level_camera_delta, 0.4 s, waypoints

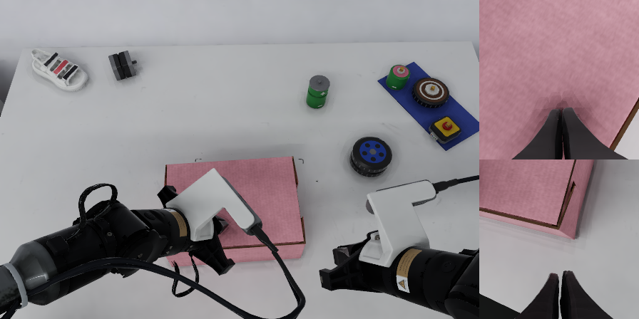R 124 556 165, -37 84 40, 91 26 31, 0. L -46 611 230, 41 84 36, 63 3 -78, 0. Camera 706, -2 87 49, 100 2 0

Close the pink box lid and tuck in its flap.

R570485520514502484500 L494510494497501503500
